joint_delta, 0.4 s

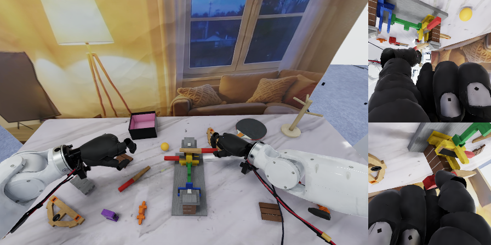R joints -28 -41 -13 -80 7 -11 -22, 528 -114 122, 2 70 -71, -100 3 0, 12, tips -50 -119 188, -39 -137 194, -50 -116 104, -25 -109 113, -14 -106 107. L joints 83 -44 -75 -89 42 -49 0, 450 168 198, -4 -76 -65, 85 -36 38, 19, tips -18 124 206, -6 138 204, -23 116 122, -2 109 119, 11 106 112. Camera 164 -9 619, 72 1 -69, 0 -100 -2

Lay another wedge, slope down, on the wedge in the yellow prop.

R495491499513499495496488t500500500i500500500l500500500 L500500500500500500500503t501500500l500500500
